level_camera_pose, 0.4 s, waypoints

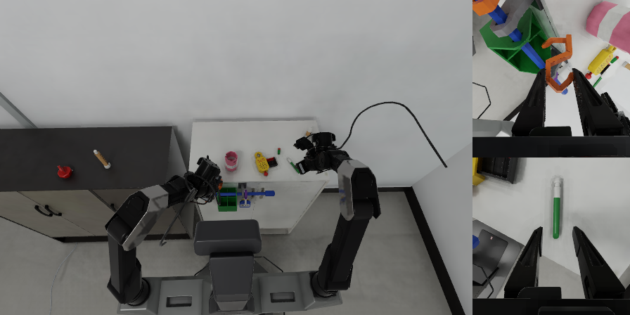R 265 902 513, -26 87 42, 86 1 51, 36. L -60 892 413, 37 82 44, 36 -56 75, 28. Camera 958, 1 86 52, 100 -1 0
R566725378474587542586501551036 L485723353537582544536444575028

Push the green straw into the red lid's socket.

L515729340548585519510473596000
